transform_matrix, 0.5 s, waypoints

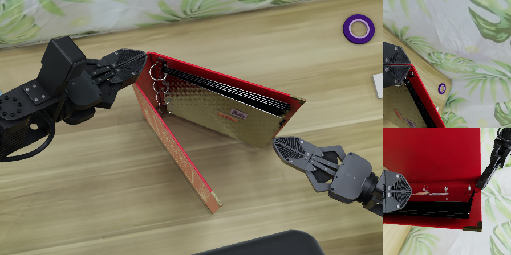R 290 -146 201, 61 77 -18, 78 -62 1, 0. L 436 77 323, 44 -73 -53, -85 -52 0, 3. Camera 152 36 1108, 20 -3 -98, -15 -99 0
right matrix: 0.105 0.785 0.611 0.290 0.143 -0.620 0.772 -0.146 0.984 0.006 -0.178 0.201; gripper: 0.000
left matrix: 0.272 -0.854 0.443 0.436 -0.452 -0.520 -0.725 0.077 0.850 -0.003 -0.527 0.323; gripper: 0.003

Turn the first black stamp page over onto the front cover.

right matrix: 0.107 0.787 0.608 0.248 0.136 -0.618 0.775 -0.119 0.985 0.000 -0.173 0.202
left matrix: 0.273 -0.859 0.434 0.433 -0.453 -0.513 -0.730 0.075 0.849 0.003 -0.529 0.323; gripper: 0.000
